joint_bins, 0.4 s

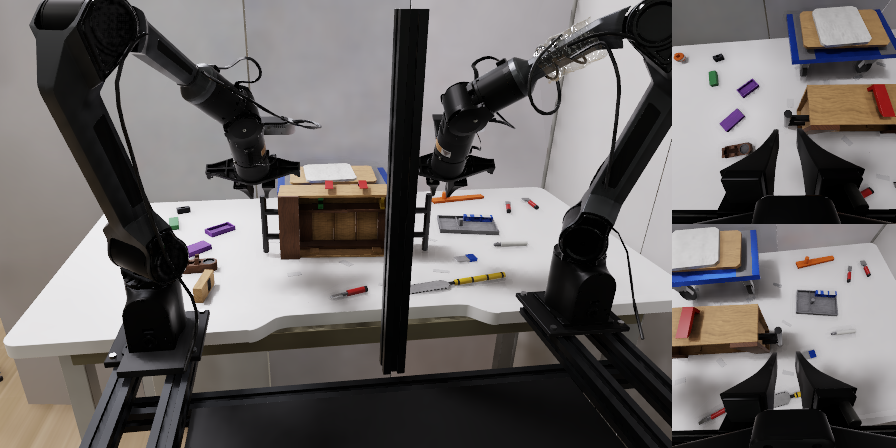R joints 57 77 -38 -49 50 93, 240 -168 158, 59 -9 -80, -12 -99 2, 22. L joints -40 77 -36 48 28 -74, 282 171 154, 62 -6 -78, -8 -100 1, 22. Camera -617 126 475, 91 -10 -40, -11 -99 0

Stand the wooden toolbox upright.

139 130 137 108 129 156 56 115 123 138 149 132 102 56
